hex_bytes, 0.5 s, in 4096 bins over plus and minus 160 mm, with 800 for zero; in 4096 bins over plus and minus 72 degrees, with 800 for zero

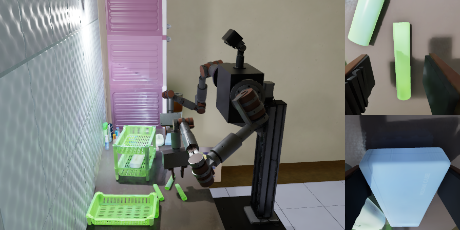R -13 927 2153, 1 93 -37, 100 -4 -9, 58. L 26 876 1483, 5 100 -1, 97 -4 26, 39. Camera 958, 0 34 94, 100 0 0

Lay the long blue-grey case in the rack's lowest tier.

4495825A87BF85082CC0D800800800800800800738
